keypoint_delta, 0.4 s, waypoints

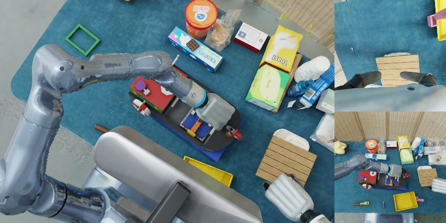R 333 868 -86, 27 96 -9, -76 27 59, 34, tips -15 100 118, -28 131 136, -31 81 85, -49 78 81, -63 79 64. L 116 906 145, -31 95 -3, 79 24 -57, 35, tips 18 96 121, 36 128 135, 29 80 71, 47 78 67, 63 84 55. Camera 1083, 0 99 17, 100 0 0

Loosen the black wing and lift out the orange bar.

R526473520403521479413495514t500500500i500500500r500500500 L500500500497499503504501498t500500500i500500500
